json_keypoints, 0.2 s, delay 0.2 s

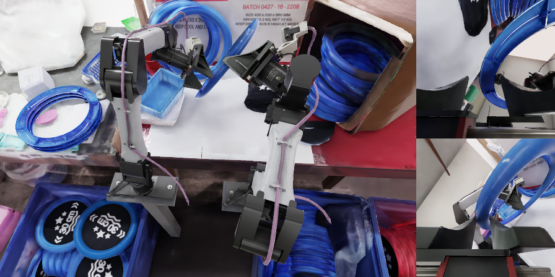R 228 -73 361, 65 74 14, 54 -33 -78, 34. L 354 12 165, -1 -88 -47, -16 -46 87, 82. Camera -260 -72 762, 53 8 -84, 10 -100 -3
{"right": {"points": [149.4, -162.0, 344.6, 213.3, -63.8, 382.0, 242.2, -81.4, 340.1]}, "left": {"points": [355.9, 117.5, 222.0, 346.1, -11.9, 209.7, 362.6, 35.1, 121.2]}}

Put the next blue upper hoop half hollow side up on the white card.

{"right": {"points": [149.4, -162.0, 344.6, 222.5, -69.4, 368.8, 233.2, -75.9, 353.3]}, "left": {"points": [349.9, 118.6, 230.1, 342.6, -10.7, 215.4, 358.8, 38.5, 127.6]}}
